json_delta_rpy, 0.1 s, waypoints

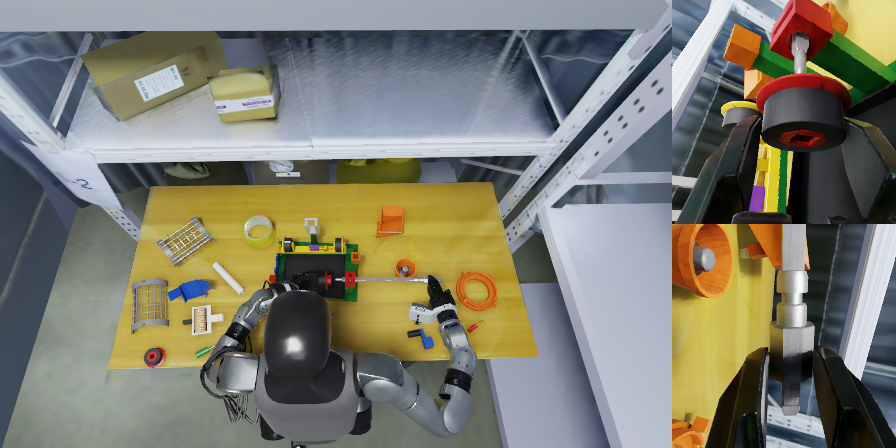R 255 -319 136, 94 18 -29, 27 9 96, 22. L 268 -17 102, 40 -90 -15, -51 -8 -86, 44. Camera -82 -38 1116, 46 -2 -89, 0 -100 2

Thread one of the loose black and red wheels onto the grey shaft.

{"right": {"position": {"x": -0.1, "y": 0.7, "z": 0.3}, "rotation": {"roll": 0.0, "pitch": 0.1, "yaw": -0.2}, "grip": 0.00}, "left": {"position": {"x": 4.7, "y": 7.5, "z": -1.3}, "rotation": {"roll": -0.5, "pitch": 0.5, "yaw": 2.0}, "grip": 0.49}}
